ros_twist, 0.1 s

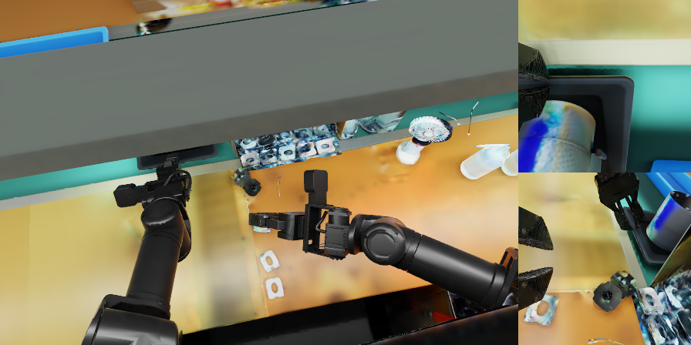R 363 63 104, 40 60 -69, 3 -77 -64, 23. L 581 254 22, 65 1 -76, 76 1 65, 6. Camera 177 87 991, 32 -6 -95, -19 -98 0

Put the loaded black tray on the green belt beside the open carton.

right_twist: {linear: {x: 0.000, y: 0.000, z: 0.000}, angular: {x: 0.00, y: 0.00, z: 0.00}}
right_gripper: {position: 0.024}
left_twist: {linear: {x: 0.013, y: 0.001, z: -0.031}, angular: {x: -0.05, y: -0.09, z: 0.00}}
left_gripper: {position: 0.000}
